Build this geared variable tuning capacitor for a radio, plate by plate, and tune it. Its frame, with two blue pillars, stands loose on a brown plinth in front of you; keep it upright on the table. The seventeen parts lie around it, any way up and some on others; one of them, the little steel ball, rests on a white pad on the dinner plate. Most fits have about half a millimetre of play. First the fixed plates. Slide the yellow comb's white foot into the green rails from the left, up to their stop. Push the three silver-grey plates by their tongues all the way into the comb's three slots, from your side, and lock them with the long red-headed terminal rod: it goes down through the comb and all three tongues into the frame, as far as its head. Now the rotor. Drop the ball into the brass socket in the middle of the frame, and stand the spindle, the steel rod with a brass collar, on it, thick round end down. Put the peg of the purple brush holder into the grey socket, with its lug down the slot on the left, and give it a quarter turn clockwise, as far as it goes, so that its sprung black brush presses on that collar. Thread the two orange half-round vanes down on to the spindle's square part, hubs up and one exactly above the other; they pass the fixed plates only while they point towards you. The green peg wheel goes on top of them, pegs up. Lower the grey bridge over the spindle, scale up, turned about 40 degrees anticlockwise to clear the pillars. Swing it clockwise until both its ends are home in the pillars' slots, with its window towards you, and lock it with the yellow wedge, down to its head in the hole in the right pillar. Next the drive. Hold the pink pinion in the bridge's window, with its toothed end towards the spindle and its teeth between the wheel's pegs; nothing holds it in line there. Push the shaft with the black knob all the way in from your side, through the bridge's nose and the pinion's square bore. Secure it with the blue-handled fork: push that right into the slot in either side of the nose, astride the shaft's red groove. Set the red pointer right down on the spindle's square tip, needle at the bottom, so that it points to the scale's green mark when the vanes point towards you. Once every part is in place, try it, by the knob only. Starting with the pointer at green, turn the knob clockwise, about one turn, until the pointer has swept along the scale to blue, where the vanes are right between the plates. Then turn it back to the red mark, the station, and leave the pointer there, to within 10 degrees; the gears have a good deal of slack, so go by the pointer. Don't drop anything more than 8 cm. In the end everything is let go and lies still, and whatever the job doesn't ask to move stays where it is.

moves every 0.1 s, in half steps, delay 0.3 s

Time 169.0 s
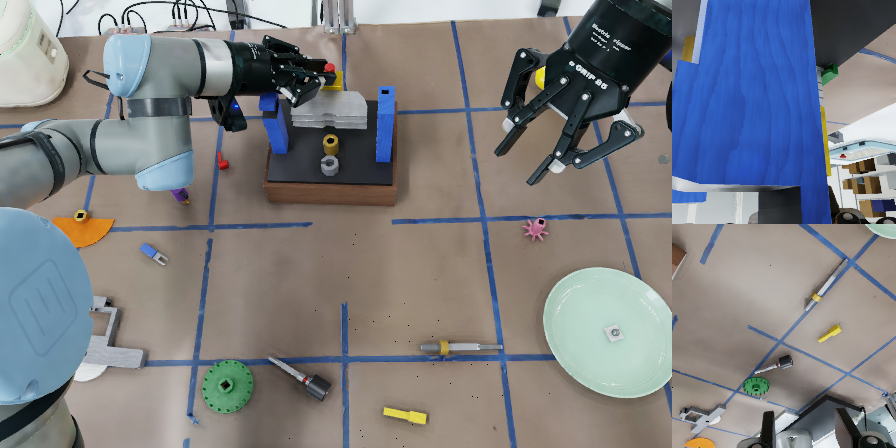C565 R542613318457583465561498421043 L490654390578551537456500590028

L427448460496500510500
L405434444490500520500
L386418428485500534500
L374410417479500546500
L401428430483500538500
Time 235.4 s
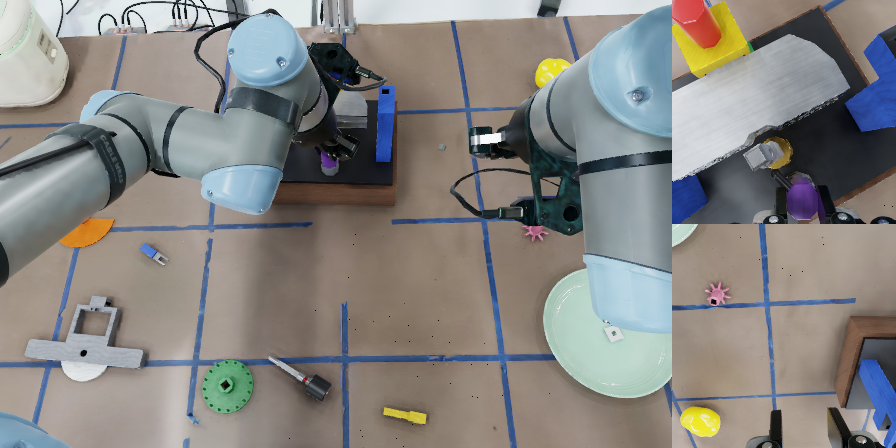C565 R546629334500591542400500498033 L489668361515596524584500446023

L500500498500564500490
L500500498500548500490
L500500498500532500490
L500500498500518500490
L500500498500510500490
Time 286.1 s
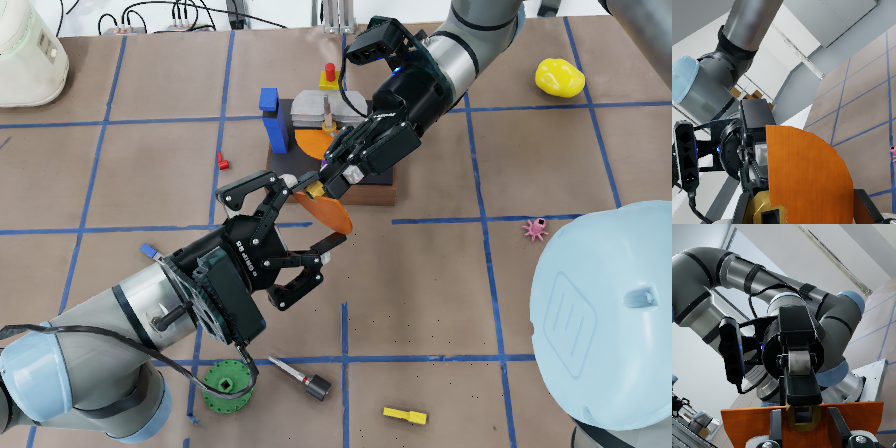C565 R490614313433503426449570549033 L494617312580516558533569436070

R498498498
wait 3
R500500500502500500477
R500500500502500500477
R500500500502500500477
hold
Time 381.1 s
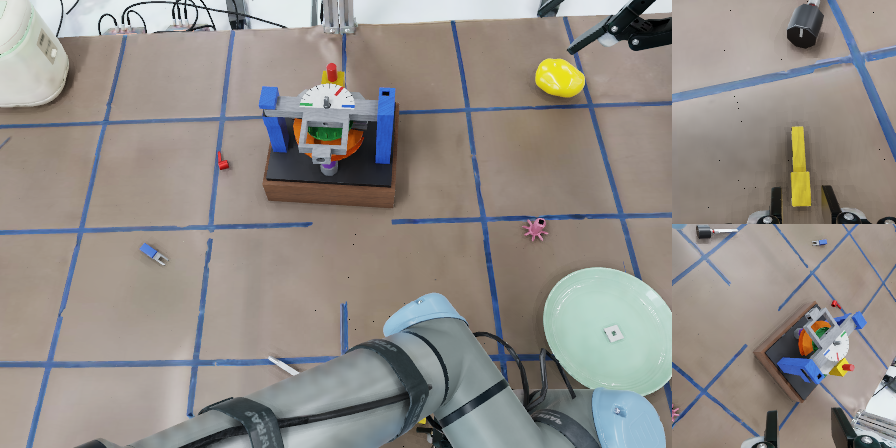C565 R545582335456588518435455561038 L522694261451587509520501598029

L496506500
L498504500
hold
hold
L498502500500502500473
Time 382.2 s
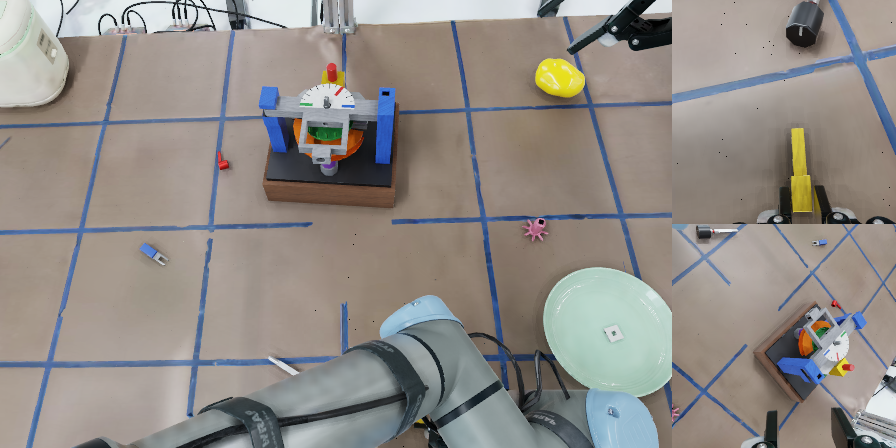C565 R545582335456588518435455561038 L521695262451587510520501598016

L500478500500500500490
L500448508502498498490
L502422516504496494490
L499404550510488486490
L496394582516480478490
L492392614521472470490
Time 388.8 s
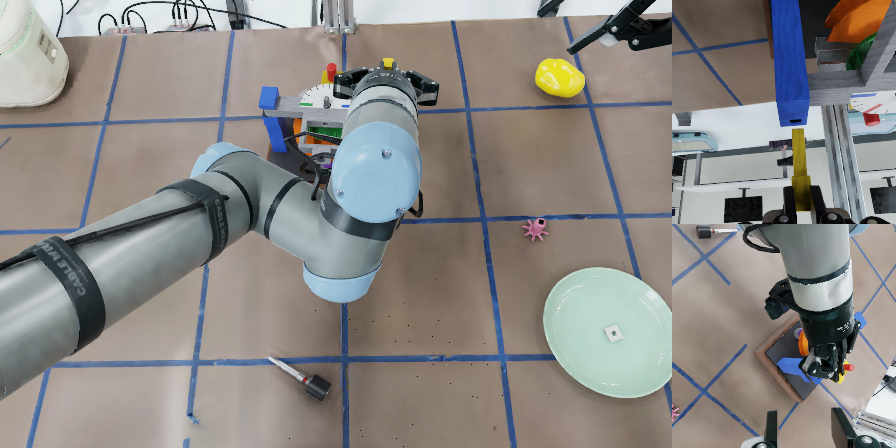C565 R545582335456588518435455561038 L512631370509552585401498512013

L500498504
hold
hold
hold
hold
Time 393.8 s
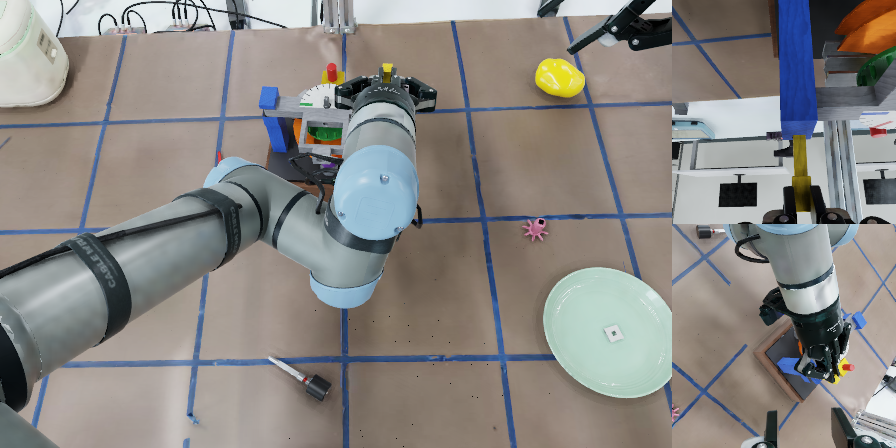C565 R545582335456588518435455561038 L512636371510548587401501510013

L498522500
L500522498
L500520498
L500520498
L500520498
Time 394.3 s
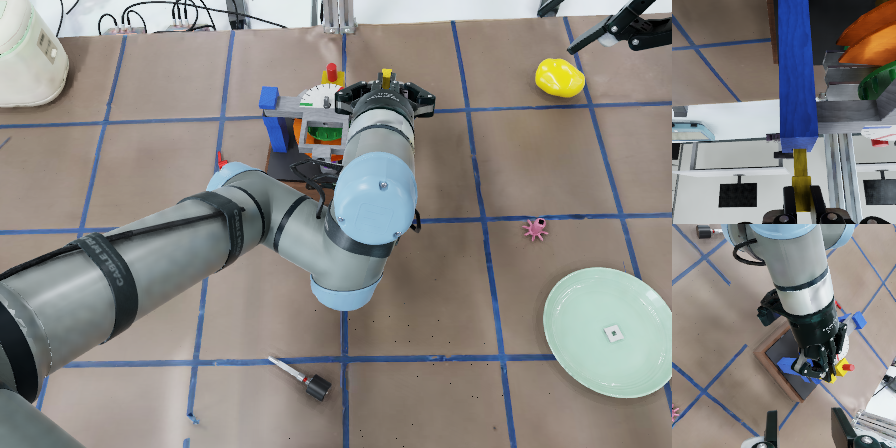C565 R545582335456588518435455561038 L512638371510548587401501510013

L500520500
L500518500
L500518500
L500516500
L498516498
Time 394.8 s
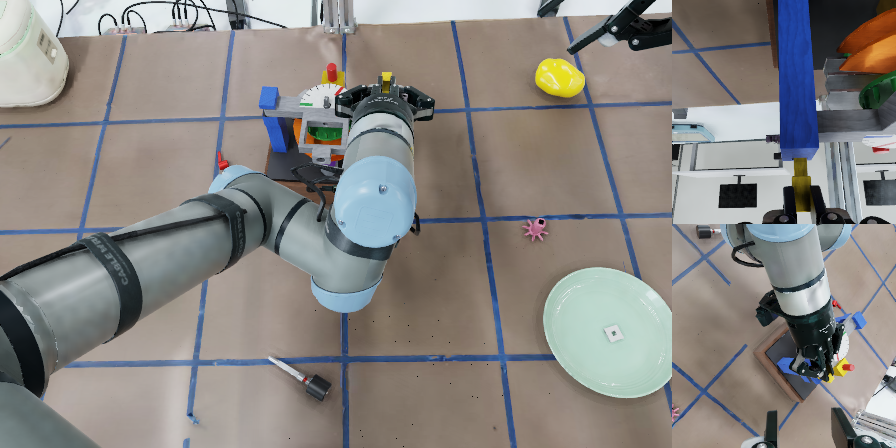C565 R545582335456588518435455561038 L512640371510548587401501510013

L498516498
L498516498
L500516498
L500516500
L500518500
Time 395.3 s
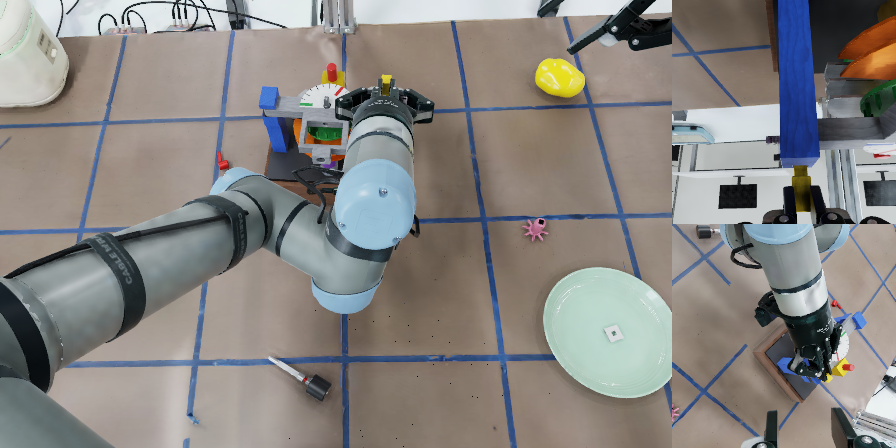C565 R545582335456588518435455561038 L512641371510548587401501510013

L500516500
L500516498
L500514498
L498512498
L500510498
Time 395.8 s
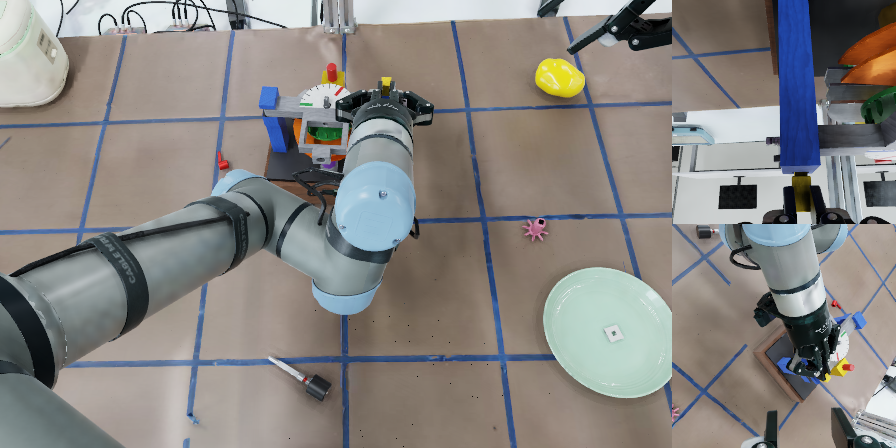C565 R545582335456588518435455561038 L512642371510548587401501510013

L498510500
L500510500
L500510500
L500508500
L500508500
L498508498
L498506498498500500514
L498506498498500500513
L500506498498500500513
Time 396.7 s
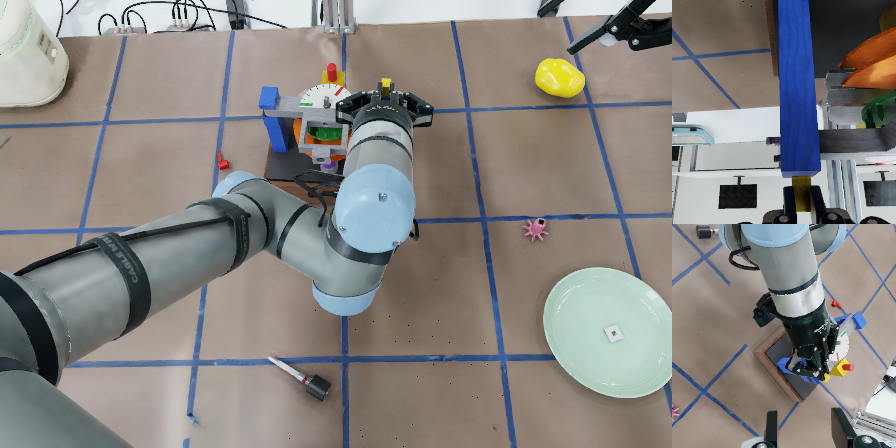C565 R545582335456588518435455561038 L512643371510548587401501510013

L500506500498500500513
L498500494498500500509
L498492490
L498486478
L497478470
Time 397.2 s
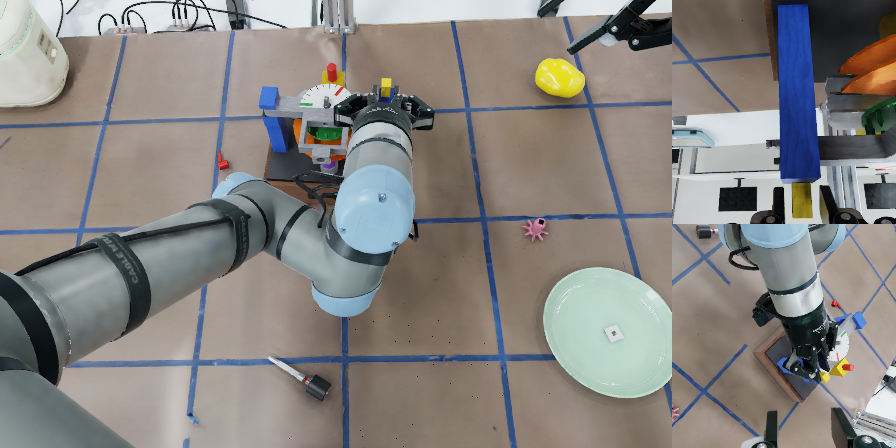C565 R545582335456588518435455561038 L512644371510548587401501510026

L497474462
L495472462
L491458436498490498500
L486442414494482496500
L482424384488468494500
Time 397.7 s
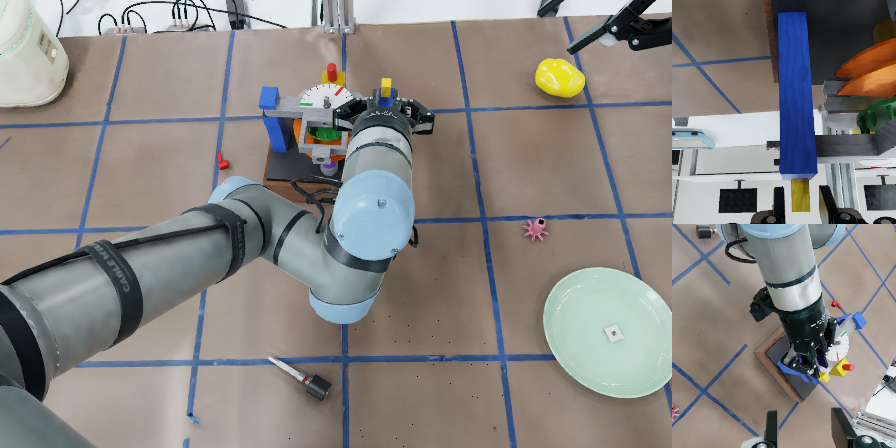C565 R545582335456588518435455561038 L511643368510549587401501510026

L477412364482458492500
L473404351478450490500
L478422382482460492500
L475420378482458492500
L473416375482456490500
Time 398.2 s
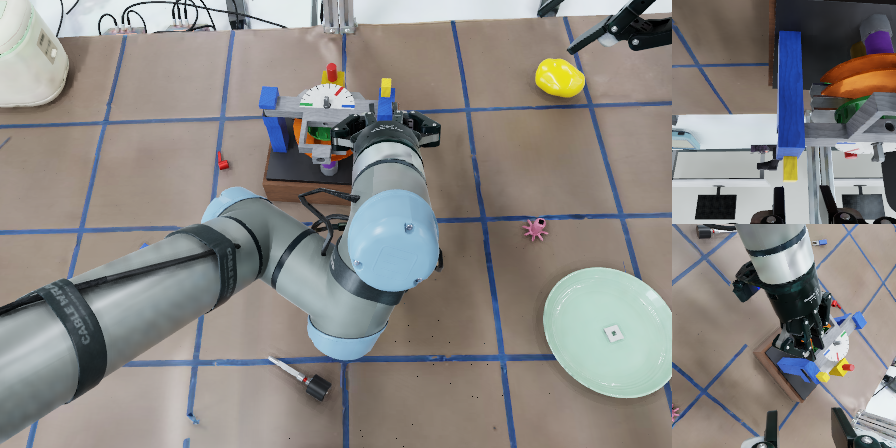C565 R545582335456588518435455561038 L509635354501553585400504499026

L473406363480450490500
L475412370482454490500
L478420384484458492500
L482440418490470494500
L489458448494482496500
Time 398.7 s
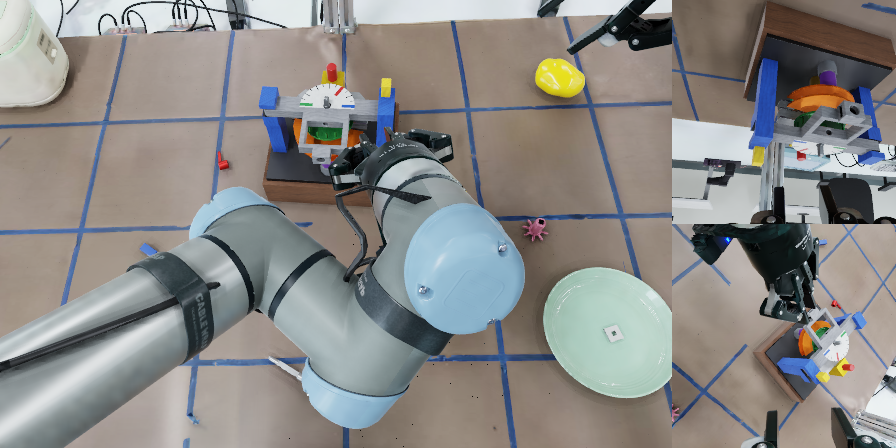C565 R545582335456588518435455561038 L506623335484563576403506475026

L493474470498490498500
L496484486
L498488494
L500490498
L500492498
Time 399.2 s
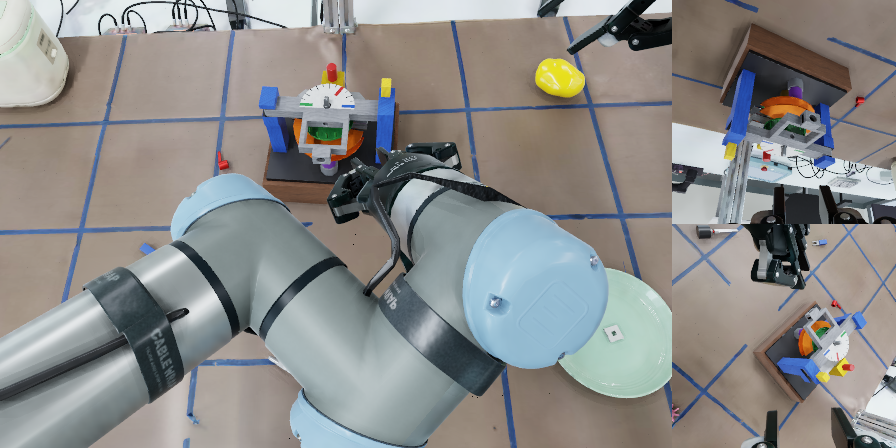C565 R545582335456588518435455561038 L503616323475568569408507460026

L500494500
hold
hold
hold
hold
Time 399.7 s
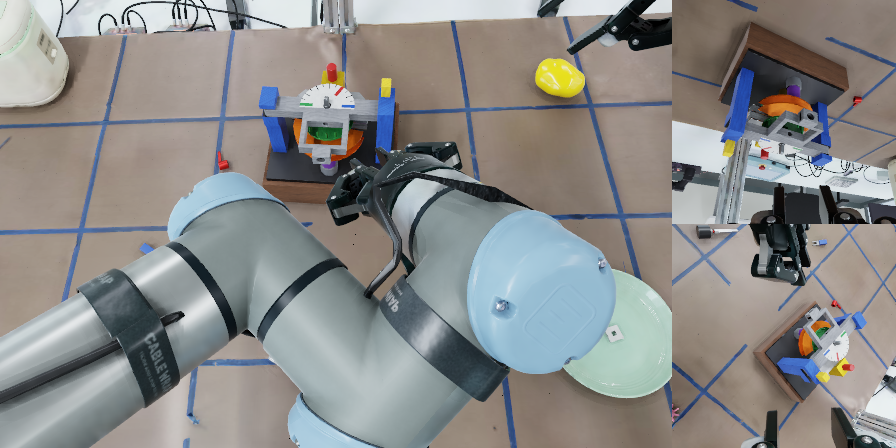C565 R545582335456588518435455561038 L503614322475568569409507460026

hold
L502510496498498498500
L504536484494496496500
L505572466490490492500
L505616444484482488500
L504658418480476486500
L498690392476466485500
L489714368472460485500
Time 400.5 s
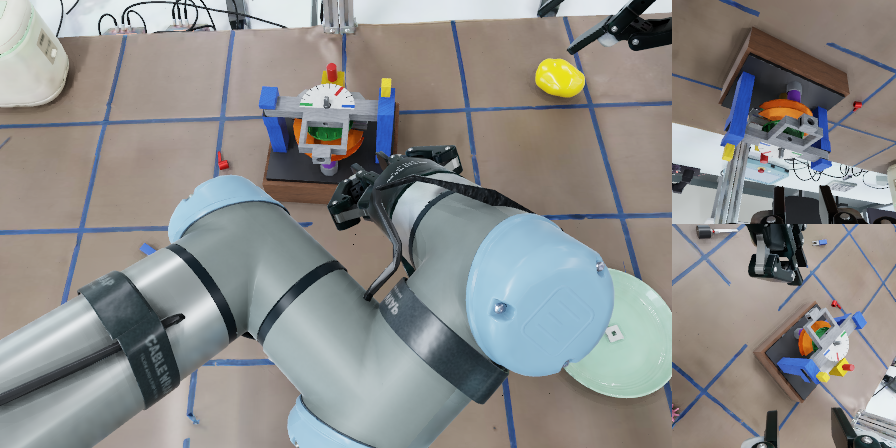C565 R545582335456588518435455561038 L504617321475569568410509458026

L488672390478466488500
L477678376476462491500
L465680363476458493500
L453690345476452495500
L440690333476448497500
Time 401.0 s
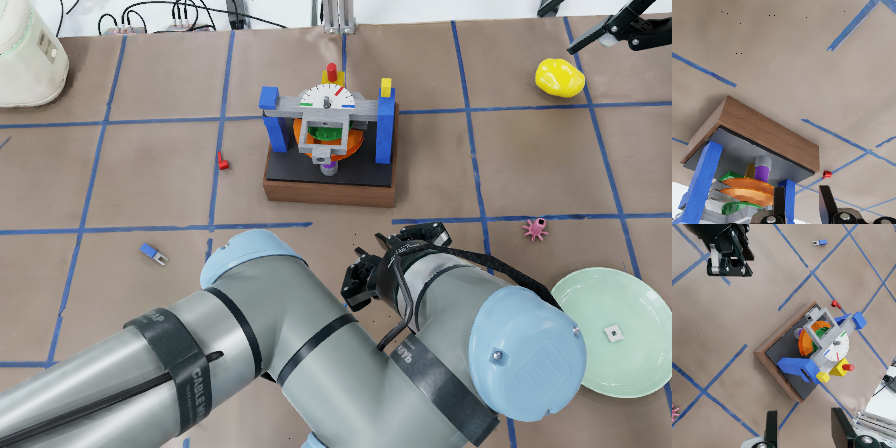C565 R545582335456588518435455561038 L503643306471579555418510443026

L432676333478446500500
L431652345482450504500
L435622367486458506500
L448588399490468506500
L465558433494478504500
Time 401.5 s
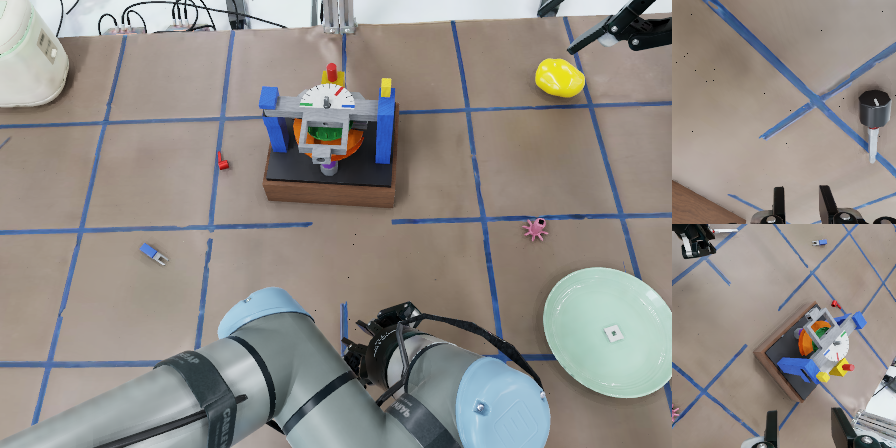C565 R545582335456588518435455561038 L497670284463585537435504424026

L477534460496488502500
L488520478498494502500
L492512488
L496506492
L496504494
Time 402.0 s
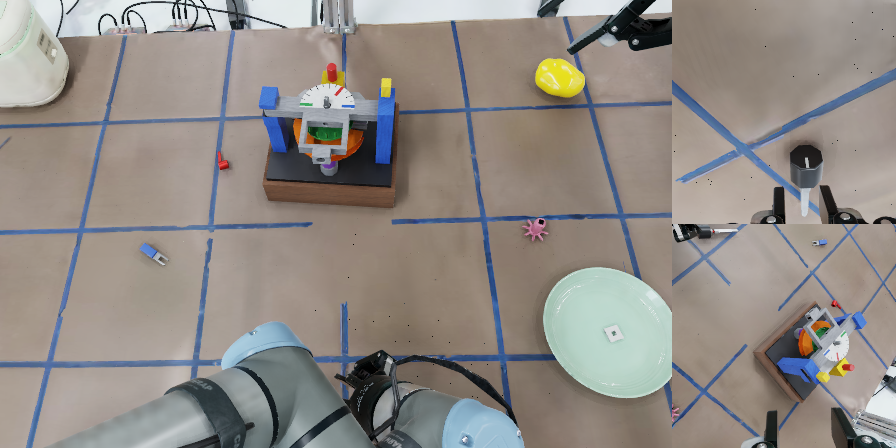C565 R545582335456588518435455561038 L490683270456586526448499415026

L498504496
L498502498
hold
hold
hold
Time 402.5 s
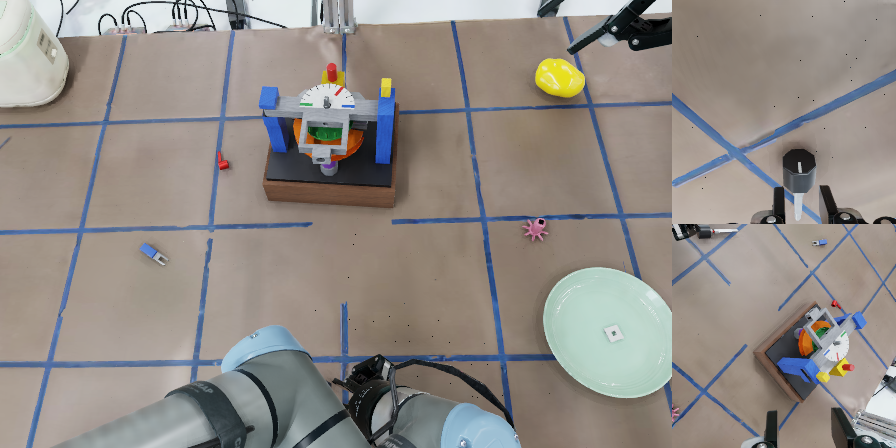C565 R545582335456588518435455561038 L489684269456586526448499414026

hold
L496508504500500500519
L492516506500500498519
L488522508498500498519
L486526508498500498519
L486526508498500498510
L486524508
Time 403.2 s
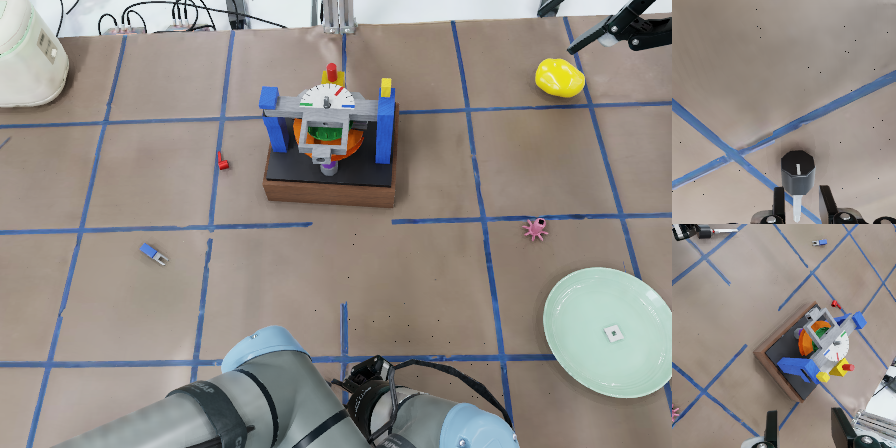C565 R545582335456588518435455561038 L489685269455586525448498414031

L488522506
L490520506
L490518506
L492518506
L492516506
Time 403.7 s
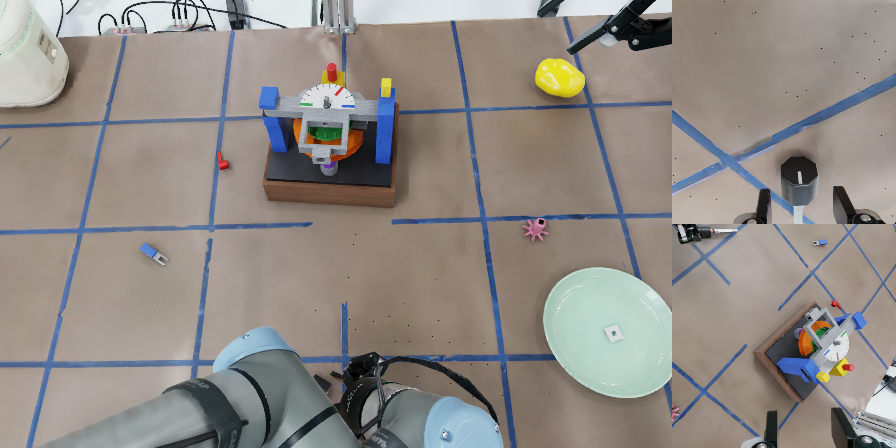C565 R545582335456588518435455561038 L487688270456586525448498414045

L492514504
L494512504
L494510504
L494510504
L494510504
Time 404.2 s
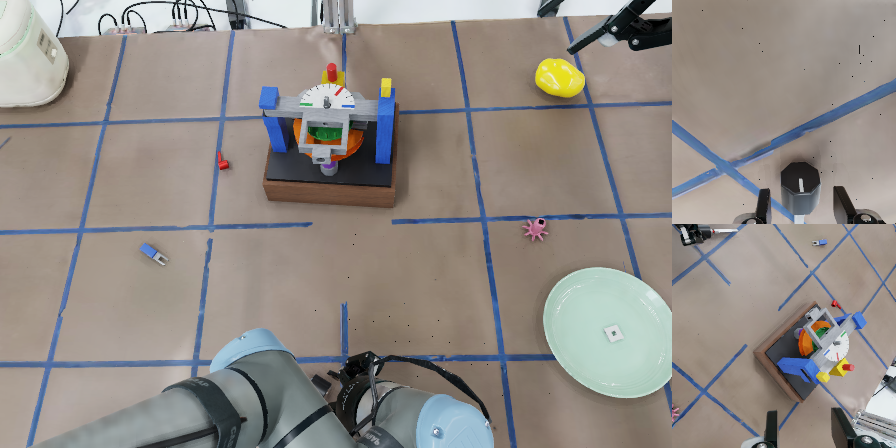C565 R545582335456588518435455561038 L486691271456587524448498414046

L496508504
L496508502
L496506502
L496506502
L496506504
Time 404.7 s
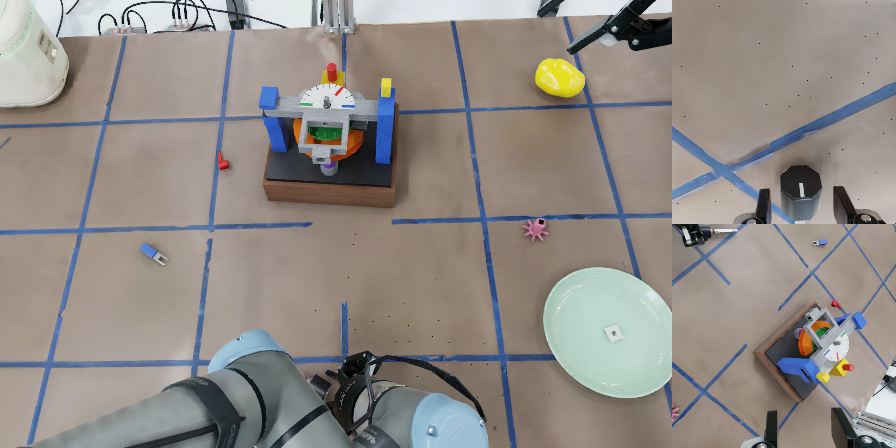C565 R545582335456588518435455561038 L485692272456587524448498414046

L496508504
L496508504
L496508504
L496508502
L496506502
